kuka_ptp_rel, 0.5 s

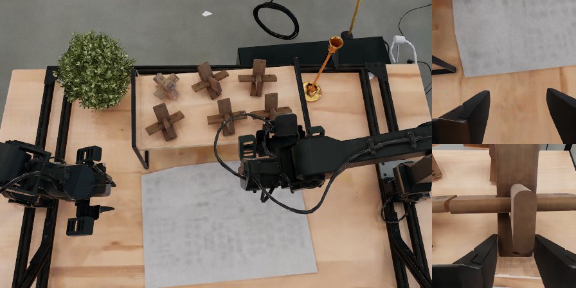R joints 5 100 79 -61 51 84, 112 -115 178, 77 12 -62, 13 -99 -2, 28. L joints -11 50 43 -54 -5 -10, -33 248 146, 0 -48 -88, -100 2 0, 45. Camera -201 26 926, 35 -2 -94, -2 -100 1

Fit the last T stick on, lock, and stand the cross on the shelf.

R: PTP_REL {A1 -0.07, A2 0.00, A3 -1.36, A4 1.46, A5 -0.02, A6 -0.13}
R: GRIP(0.0)
L: PTP_REL {A1 0.08, A2 0.08, A3 0.09, A4 -0.05, A5 0.15, A6 0.09}
L: GRIP(46.3)
